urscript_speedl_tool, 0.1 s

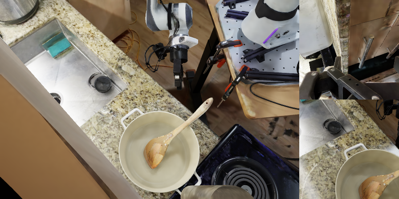R 119 788 374, -4 26 -97, 23 94 24, 82. Camera 911, 0 93 38, 100 0 0

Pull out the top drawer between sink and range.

speedl(in_tool([0.000, 0.000, 0.000, 0.00, 0.00, 0.00]), a=5)
rq_move(0)
